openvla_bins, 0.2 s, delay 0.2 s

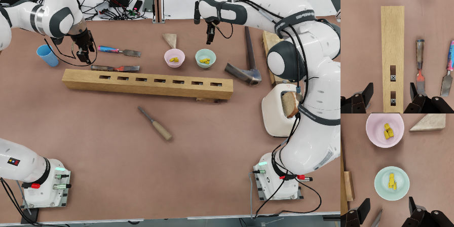R 201 -396 1165, -2 43 90, 9 -90 43, 71. L -375 -268 1046, 0 43 90, 8 -90 43, 70. Camera 1073, 1 -43 -90

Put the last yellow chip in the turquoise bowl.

128 128 127 128 128 128 203 128 128 128 128 128 128 200
